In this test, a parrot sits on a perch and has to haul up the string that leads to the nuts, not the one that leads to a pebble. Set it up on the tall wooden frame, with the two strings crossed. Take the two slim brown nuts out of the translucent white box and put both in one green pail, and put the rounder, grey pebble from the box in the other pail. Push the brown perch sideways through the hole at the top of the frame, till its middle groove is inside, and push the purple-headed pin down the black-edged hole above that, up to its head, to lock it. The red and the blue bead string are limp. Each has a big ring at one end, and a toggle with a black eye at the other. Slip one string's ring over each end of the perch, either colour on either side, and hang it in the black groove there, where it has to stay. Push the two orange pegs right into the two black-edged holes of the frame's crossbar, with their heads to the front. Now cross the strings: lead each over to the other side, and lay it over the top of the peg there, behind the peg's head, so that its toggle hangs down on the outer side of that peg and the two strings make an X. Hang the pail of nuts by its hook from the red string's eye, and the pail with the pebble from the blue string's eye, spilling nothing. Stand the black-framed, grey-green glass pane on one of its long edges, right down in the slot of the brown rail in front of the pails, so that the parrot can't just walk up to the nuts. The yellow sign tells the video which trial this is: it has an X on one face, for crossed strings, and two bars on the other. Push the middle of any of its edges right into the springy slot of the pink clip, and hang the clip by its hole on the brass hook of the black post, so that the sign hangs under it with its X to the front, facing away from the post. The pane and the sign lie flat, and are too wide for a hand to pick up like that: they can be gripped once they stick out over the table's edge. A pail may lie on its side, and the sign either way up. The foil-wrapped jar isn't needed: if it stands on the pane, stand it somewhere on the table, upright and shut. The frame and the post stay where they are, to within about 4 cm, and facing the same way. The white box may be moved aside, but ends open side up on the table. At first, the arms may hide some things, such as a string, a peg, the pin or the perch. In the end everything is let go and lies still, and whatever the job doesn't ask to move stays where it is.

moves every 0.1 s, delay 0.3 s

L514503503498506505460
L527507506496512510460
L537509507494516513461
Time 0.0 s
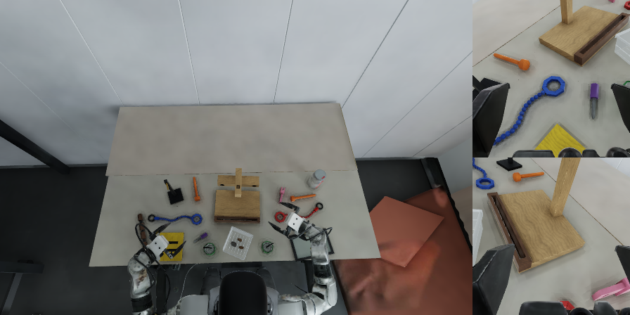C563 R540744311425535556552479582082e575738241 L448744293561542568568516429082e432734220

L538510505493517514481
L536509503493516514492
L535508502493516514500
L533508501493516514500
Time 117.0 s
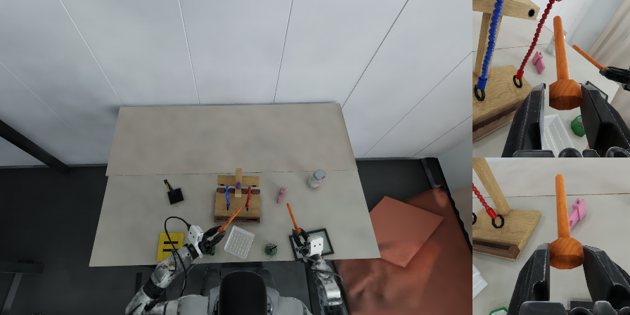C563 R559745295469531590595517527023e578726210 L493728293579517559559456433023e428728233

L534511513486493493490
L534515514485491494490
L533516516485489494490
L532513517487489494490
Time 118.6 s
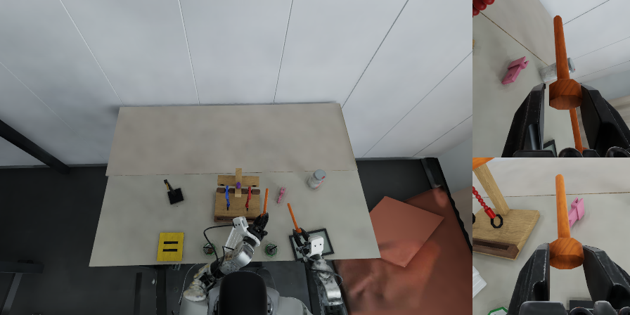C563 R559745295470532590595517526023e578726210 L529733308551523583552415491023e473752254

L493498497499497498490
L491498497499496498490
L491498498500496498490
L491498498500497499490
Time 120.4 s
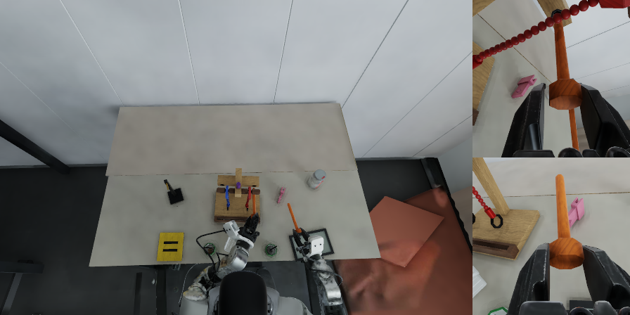C563 R559745295470532590595517526023e578726210 L520730308540521589550413498023e472754251

hold
hold
hold
L501499501500500500507
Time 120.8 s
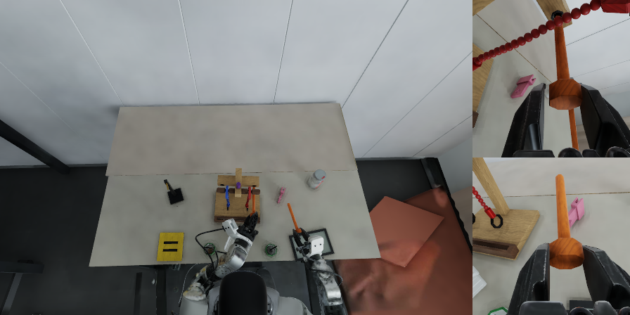C563 R559745295470532590595517526023e578726210 L520730308542521588549413497023e471753251

L501499503
L501500504
L501502504
L501501504
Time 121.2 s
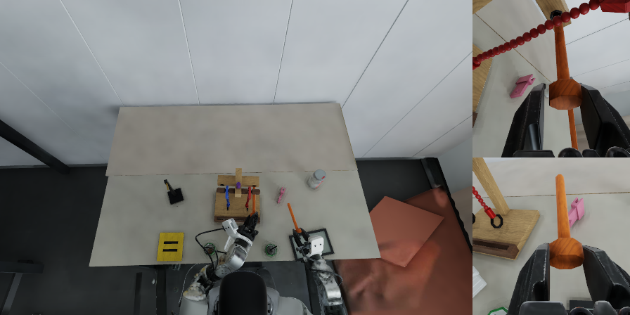C563 R559745295470532590595517526023e578726210 L520729308543521588549413497023e471753251

L501501504
L500501506
L500501507
L501500505
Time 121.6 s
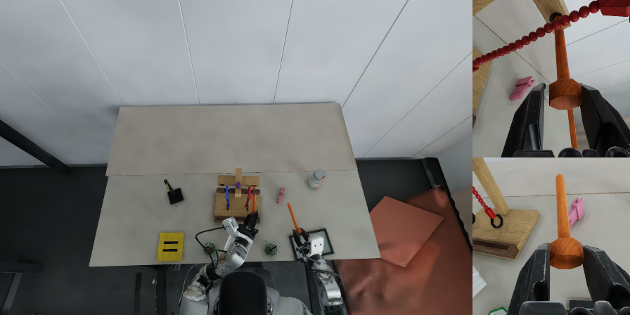C563 R559745295470532590595517526023e578726210 L520730310542521588549413497023e471753252

L501500503
hold
hold
hold
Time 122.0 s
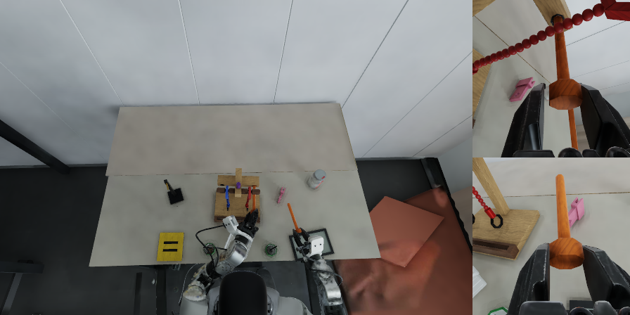C563 R559745295470532590595517526023e578726210 L520730311543521588549413497023e471753253

hold
hold
hold
L500499504
L500500509
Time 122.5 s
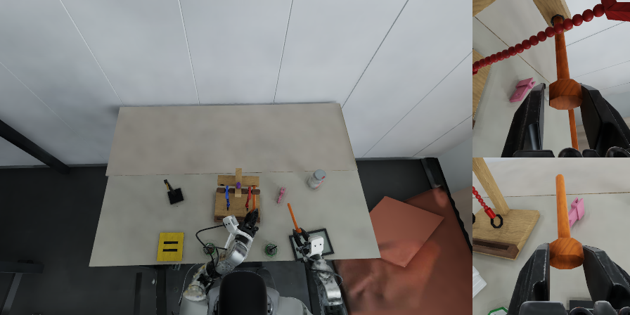C563 R559745295470532590595517526023e578726210 L520730311543521588549413497023e471752253

L500500511
L500500511
L500500509
L500499509
L499499509
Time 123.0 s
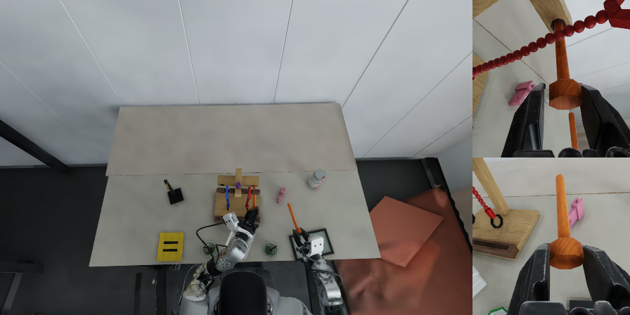C563 R559745295470532590595517526023e578726210 L520730314542522588549413498023e471752255

L499499509
L499499506
L499499503
L499499502
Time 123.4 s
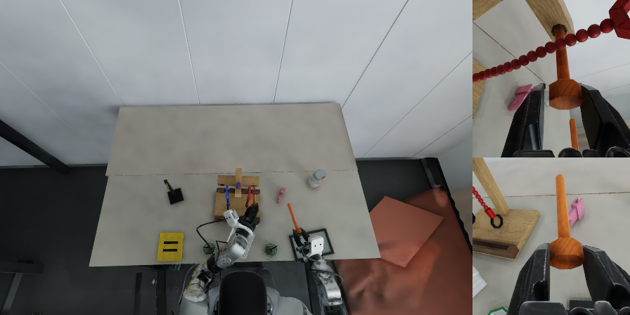C563 R559745295470532590595517526023e578726210 L521730317543522588549413498023e471751256

L498499502
L498499502
L498498502
L498499502
L498499502
L498499502
L498499502
L498499502
L498498502
L498499502
L498499502501499500514
L498498502501499500514
L498499501500499500509
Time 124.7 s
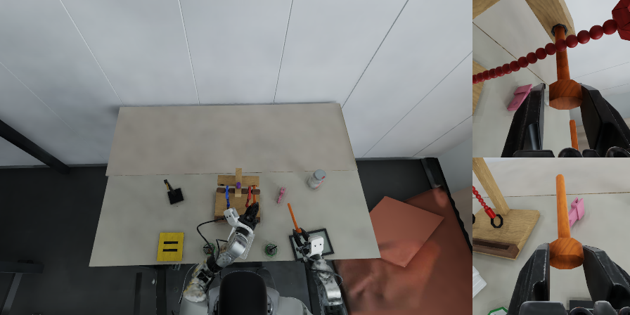C563 R559745295470532590595517526023e578726210 L521730318543522587549413498023e471751257

hold
L498501500
hold
L496500496
